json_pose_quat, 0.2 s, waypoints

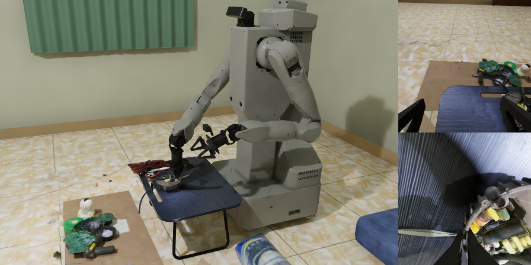R 483 36 48, 0 -1 -100, 90 44 0, 6. L 451 255 271, 94 3 -35, 3 -100 1, 89. Camera 957 1705 930, -32 -88 -34, -94 34 0
{"right": {"position": [0.483, 0.036, 0.048], "rotation": [0.003, 0.531, 0.847, -0.003], "gripper": 0.006}, "left": {"position": [0.451, 0.255, 0.271], "rotation": [0.005, -0.822, -0.017, -0.569], "gripper": 0.089}}

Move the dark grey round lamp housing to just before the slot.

{"right": {"position": [0.492, 0.024, 0.034], "rotation": [0.000, 0.526, 0.850, 0.001], "gripper": 0.000}, "left": {"position": [0.451, 0.255, 0.268]}}
